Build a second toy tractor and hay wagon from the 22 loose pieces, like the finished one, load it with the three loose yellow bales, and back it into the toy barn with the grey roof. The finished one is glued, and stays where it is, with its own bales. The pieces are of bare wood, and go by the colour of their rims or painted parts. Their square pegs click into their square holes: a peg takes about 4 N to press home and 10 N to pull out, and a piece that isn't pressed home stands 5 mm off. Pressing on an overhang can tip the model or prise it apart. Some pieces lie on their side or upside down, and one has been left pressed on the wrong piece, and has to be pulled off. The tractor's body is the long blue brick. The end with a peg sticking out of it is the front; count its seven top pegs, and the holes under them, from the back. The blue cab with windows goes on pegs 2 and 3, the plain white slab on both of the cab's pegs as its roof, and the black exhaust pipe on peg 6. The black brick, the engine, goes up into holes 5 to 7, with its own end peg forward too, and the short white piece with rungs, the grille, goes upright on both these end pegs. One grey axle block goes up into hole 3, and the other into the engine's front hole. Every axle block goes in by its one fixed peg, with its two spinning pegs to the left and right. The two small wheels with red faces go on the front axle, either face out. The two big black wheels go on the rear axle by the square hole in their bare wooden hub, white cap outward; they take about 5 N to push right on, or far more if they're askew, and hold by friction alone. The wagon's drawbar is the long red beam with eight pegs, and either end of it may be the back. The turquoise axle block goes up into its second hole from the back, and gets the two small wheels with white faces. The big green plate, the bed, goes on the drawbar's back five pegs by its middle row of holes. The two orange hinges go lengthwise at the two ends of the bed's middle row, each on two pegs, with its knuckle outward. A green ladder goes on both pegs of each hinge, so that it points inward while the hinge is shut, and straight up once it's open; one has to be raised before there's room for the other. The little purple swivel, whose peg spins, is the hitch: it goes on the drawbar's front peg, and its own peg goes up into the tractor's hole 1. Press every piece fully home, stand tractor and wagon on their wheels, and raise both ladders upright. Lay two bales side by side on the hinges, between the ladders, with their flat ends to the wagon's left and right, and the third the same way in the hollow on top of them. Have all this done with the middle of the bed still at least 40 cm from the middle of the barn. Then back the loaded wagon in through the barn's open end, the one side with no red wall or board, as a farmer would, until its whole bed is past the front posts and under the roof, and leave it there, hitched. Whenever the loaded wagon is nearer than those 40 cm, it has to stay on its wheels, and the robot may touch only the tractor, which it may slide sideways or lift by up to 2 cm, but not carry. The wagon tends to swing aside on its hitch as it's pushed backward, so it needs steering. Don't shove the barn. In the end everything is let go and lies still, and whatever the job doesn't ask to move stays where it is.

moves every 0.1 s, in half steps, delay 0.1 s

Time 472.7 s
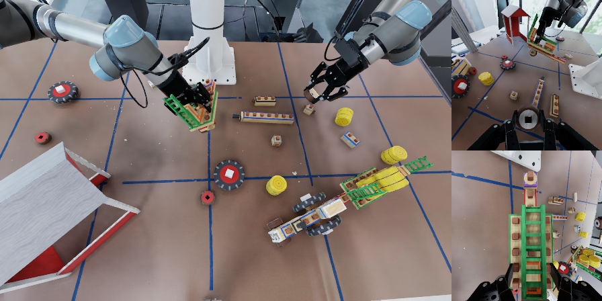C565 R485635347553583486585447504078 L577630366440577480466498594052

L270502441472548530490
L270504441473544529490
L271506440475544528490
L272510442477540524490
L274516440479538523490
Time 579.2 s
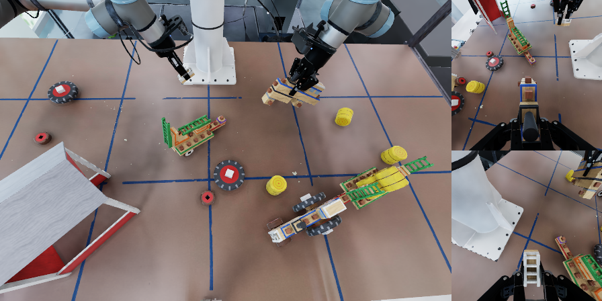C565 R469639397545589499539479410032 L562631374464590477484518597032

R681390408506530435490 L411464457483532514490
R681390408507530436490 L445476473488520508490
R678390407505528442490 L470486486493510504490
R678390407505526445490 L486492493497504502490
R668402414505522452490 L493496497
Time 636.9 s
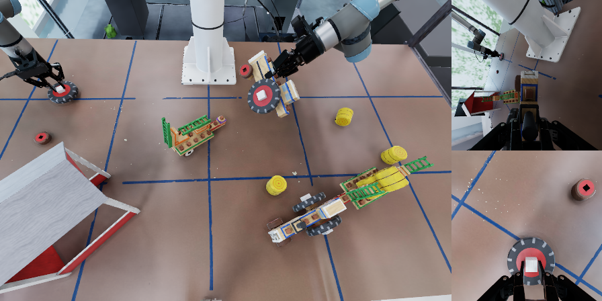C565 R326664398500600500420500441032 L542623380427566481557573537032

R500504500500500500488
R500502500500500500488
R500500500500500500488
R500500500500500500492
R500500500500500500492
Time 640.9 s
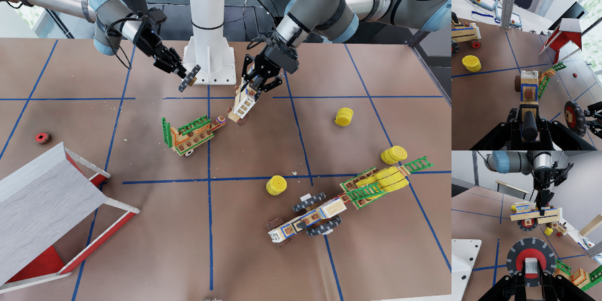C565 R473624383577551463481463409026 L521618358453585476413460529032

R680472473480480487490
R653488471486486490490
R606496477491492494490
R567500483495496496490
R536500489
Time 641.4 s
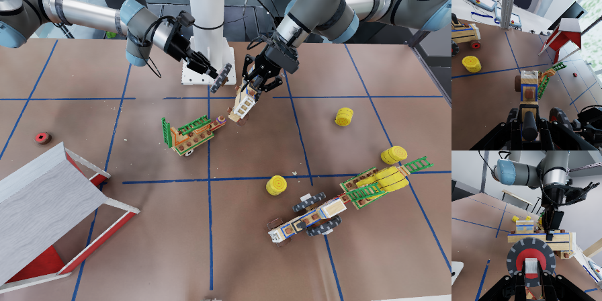C565 R498621379584542467487456411026 L521618358453585475413461529032

R517500494
R507500496
hold
hold
hold
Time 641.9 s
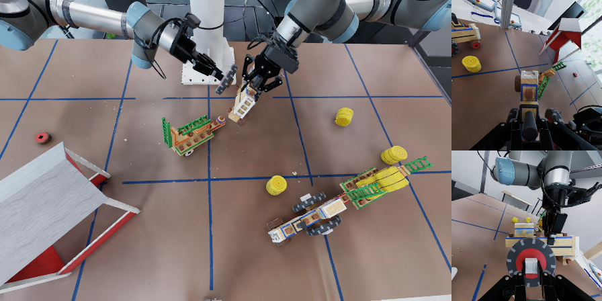C565 R502621378585541467487455412026 L521618358453585475413460529032

R496500500
R496500500
hold
hold
hold
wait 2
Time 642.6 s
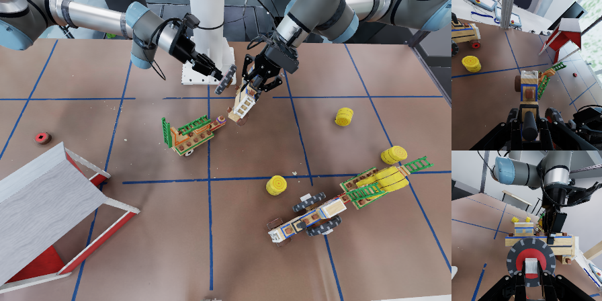C565 R501621378585541467487455412026 L521618358453585475413460529032

hold
R518508498
R532516494500496500490
R532516494
R526514495
R516508495
R509504496
R505502497
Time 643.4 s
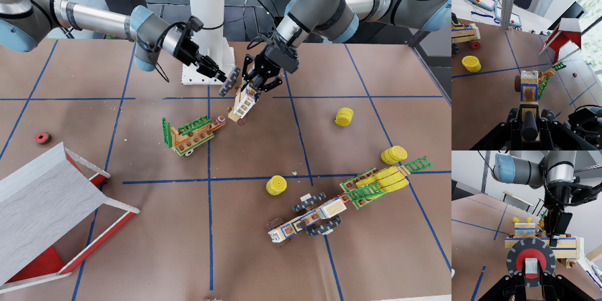C565 R505622378585541468489455411026 L521618358453585475413460529032

R503502498
hold
hold
hold
hold
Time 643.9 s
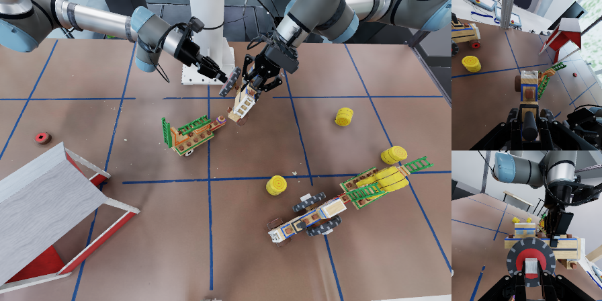C565 R505623377585541468489455412026 L521618358453585475413460529032

hold
R500500500
R500502500501500497490
R502502499
R502504499
R503502501
R504502500
R504502500
R504502500
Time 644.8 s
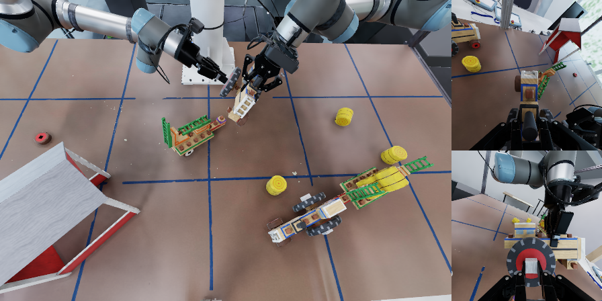C565 R506623377586540468488455411026 L521618358453585475413460529032

R504502500
R503502498
R503502498
R503502498
R503502498
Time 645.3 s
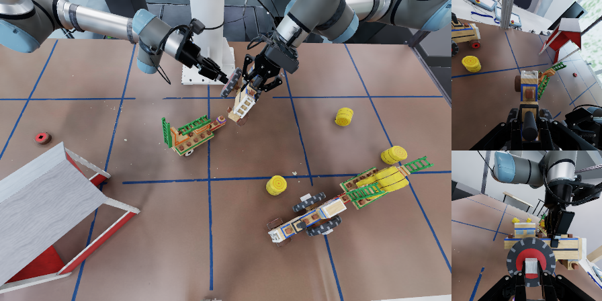C565 R506623377586540468488455411026 L521618358453585475413460529032

R506502498
R506502498
R506502498
R506504498
R508504497
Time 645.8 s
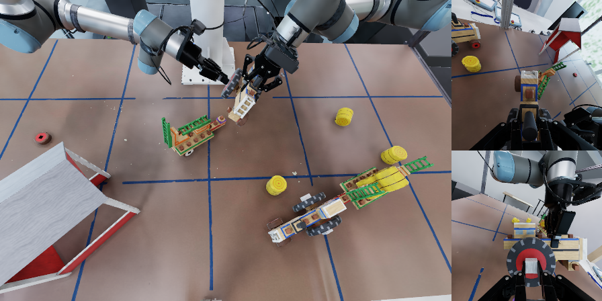C565 R507624377586540468488455411026 L521618358453585475413460529033

R508504497
R508504497
R506504498
R506502498
R506502498
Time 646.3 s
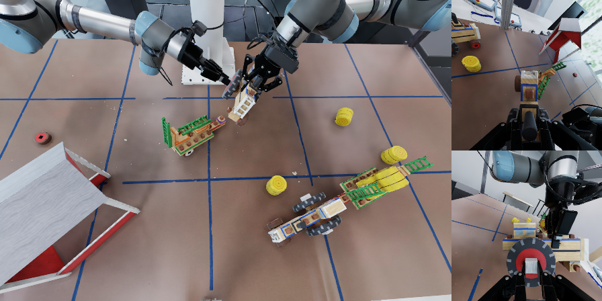C565 R508624376586540468488455411026 L521618358453585475413460529033

R506502498
R506502498
R504502500
R504502500
R506502498
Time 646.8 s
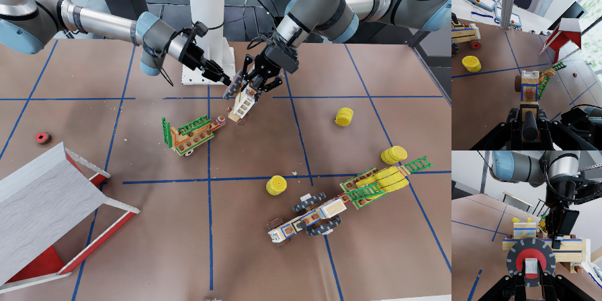C565 R509625376586540468488455411026 L521618358453585475413460529033

R504502500
R504502500
hold
hold
hold
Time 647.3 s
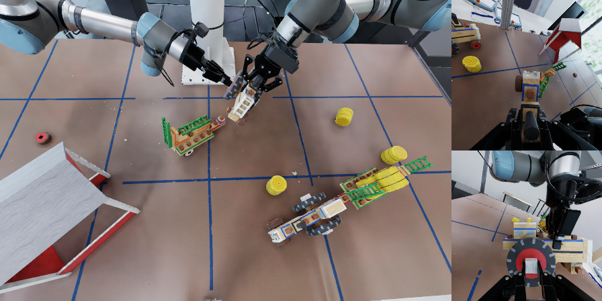C565 R510625376586540468488455411026 L521618358453585475413461529033

hold
R500500500500500500523
R500500500500500500523
R500498500500500500523
R500498500500500500523
R500500500500500500513
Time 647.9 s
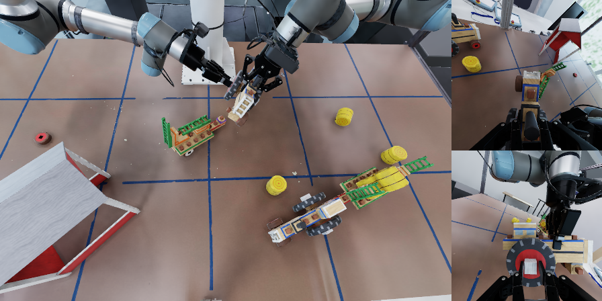C565 R510625376586540468488455411043 L521618358453585475413460529033

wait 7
R467490507
R434480516
R382484509504502507526
R340494503508504512526
R309508487510506520526
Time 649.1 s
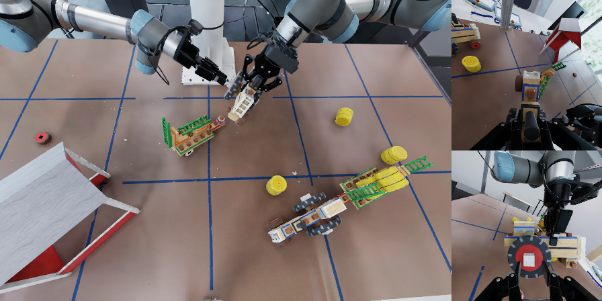C565 R503623377586541468488455411049 L521618358453585475413460529033

R290522473512508523526
R281530462516510528511
R277538455518510531500
R276542454522512534500
R275544452523512535500
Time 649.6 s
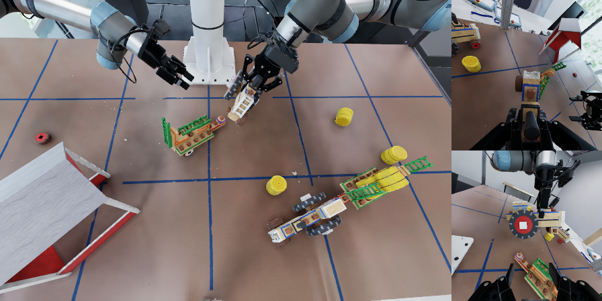C565 R472627373578553468490460409075 L521618358453585475413460529033

R272544451525514539500
R272546451526514540500
R270546453525516543500
R270546453526516545500
R270544453526516545500
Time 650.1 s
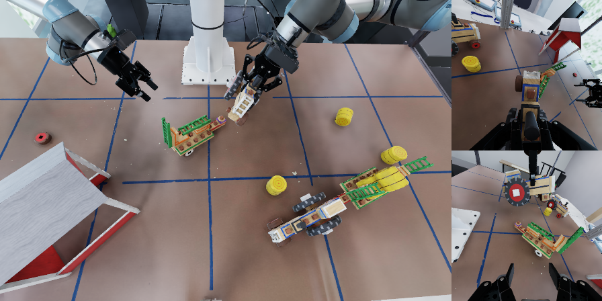C565 R439634365564572471491470405075 L521618358453585475413460529032

R271544454528516544500
R271544454528516544500
R271542454528516544500
R269544455528516544500
R267544455528516544500
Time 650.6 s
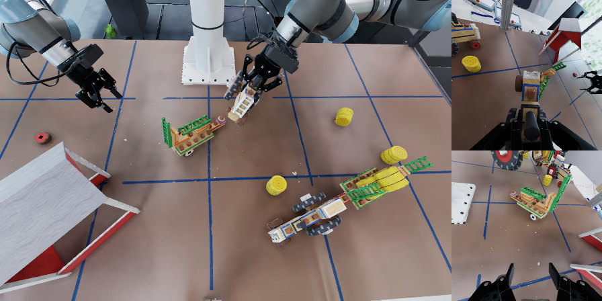C565 R405641357543588478489481402075 L521618358453585475413460529032

R267544455527516542500
R268544456527514542500
R268544456525514539500
R269542455524512537500
R271544457522512534500
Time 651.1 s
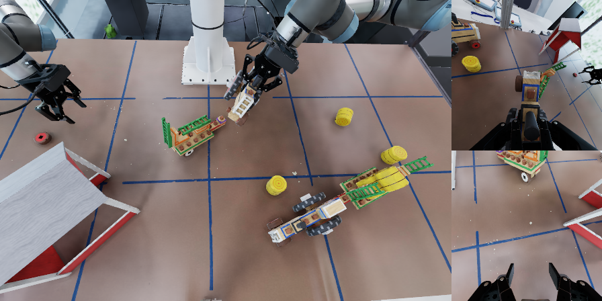C565 R370647350521597488485491402075 L521618358453585475413460529032

R272544456521512532500
R288546458518510529500
R303548460515508524500
R342556468511506517500
R378566476508504512500
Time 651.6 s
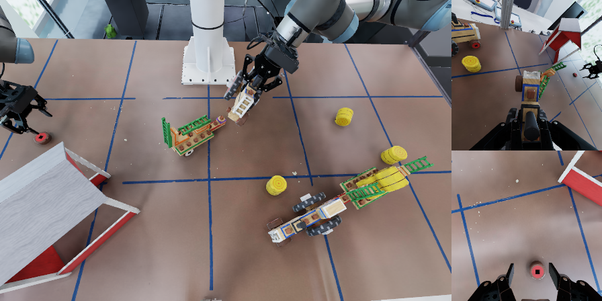C565 R338654343504600497480498402075 L521618358453585475413460529032

R419554485504502507500
R452540492
R475522495
R489512498
R494506499
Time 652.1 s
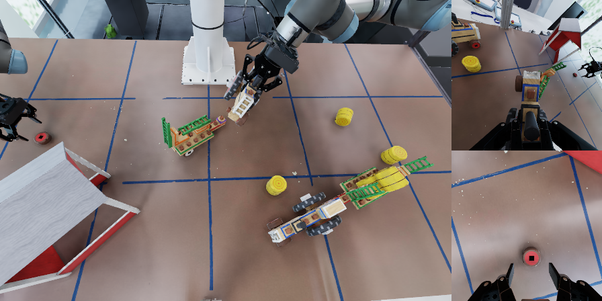C565 R325661341500600500479500402075 L521618358453585475413460529032

hold
hold
hold
hold
hold
R501528497500502500487
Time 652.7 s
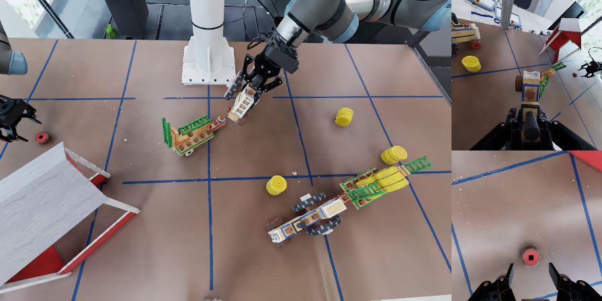C565 R325662341500600500479500402075 L521618358453585475413460529032

R501556497500502500487
R501572497501502502487
R501578497
R500564500500500500493
R500548500500500500495
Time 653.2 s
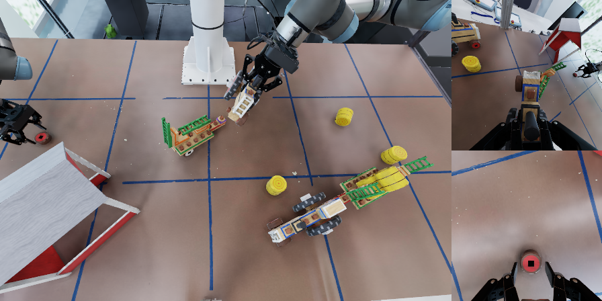C565 R325668341500600500478500402062 L521618358453585475413460529032

R500530500500500500495
R500518500500500500495
R500510500500500500486
R500504500500500500487
R501502502500500500487
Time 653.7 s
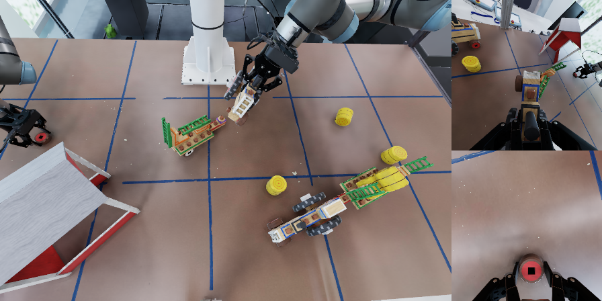C565 R325674341500600500478500402057 L521618358453585475413460529032

hold
R501500502502500499493
R501500502502500499493
R501500502502500499493
hold
hold
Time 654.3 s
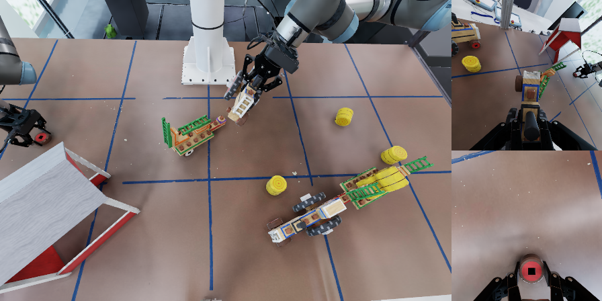C565 R325674341500600500478500402052 L521618358453585475413460529032

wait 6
R503466501
R507430500
R523378499496498493490
R537338502494498490490
R560314504489496483490
R579300504486494478490
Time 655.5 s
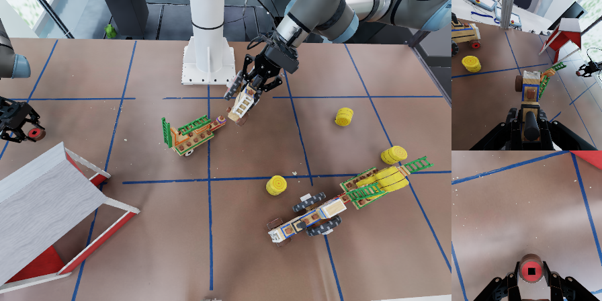C565 R327662340502600499479500402052 L521618358453585475413460529032

R604302507484492475490
R625308506482492471490
R650326508479490468490
R669342508478490466490
R689366510477490465490
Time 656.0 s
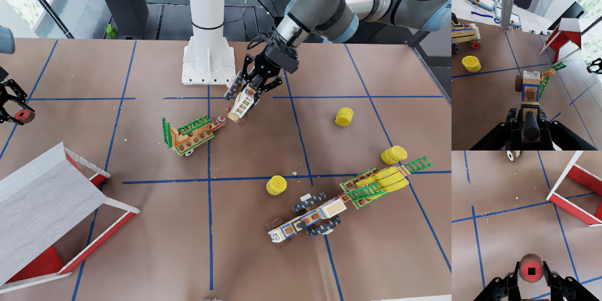C565 R341636340514599492482495402052 L521618358453585475413460529032

R703384510476490463490
R716408511477488460490
R725424510476488459490
R732438510475488457490
R735450511475488457490
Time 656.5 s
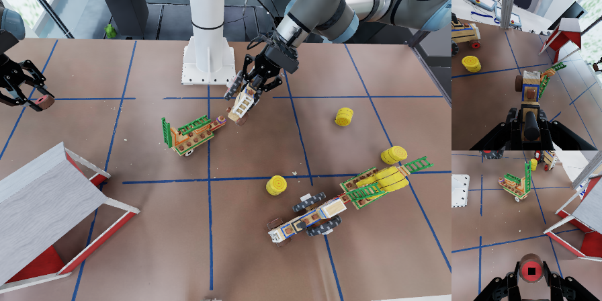C565 R374618341535592481486485402052 L521618358453585475413460529032

R738460512474488455490
R738466512474488455490
R739472513474488455490
R739476513475488457490
R738484512475488457490
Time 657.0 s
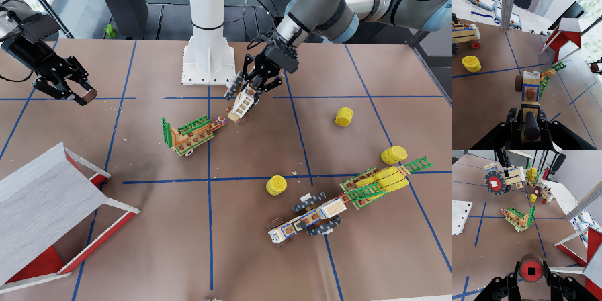C565 R409612342556578471488474404052 L521618358453585475413460529032

R738488512476488459490
R738494512477488460490
R736496513477488460490
R737500514479490464490
R737504514478490466490
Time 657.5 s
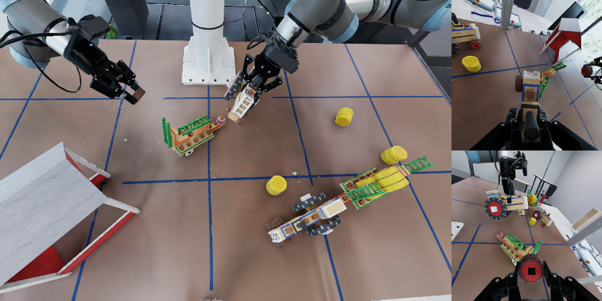C565 R445611344573560467487464408052 L521618358453585475413460529032

R734508514479492468490
R734514514481492470490
R719522512484492475490
R705528509486494478490
R675534499489496483490
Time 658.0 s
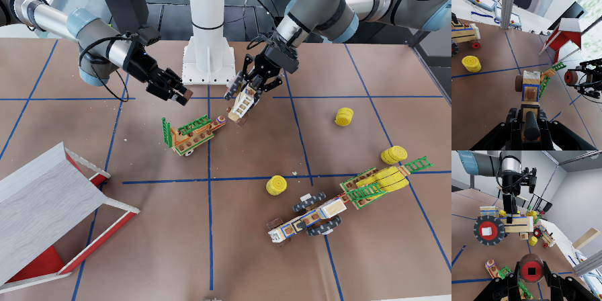C565 R480613345583544465485457411052 L521618358453585475413460529032

R648536490492496488490
R602528489496498493490
R564518492
R536510496
R518504498
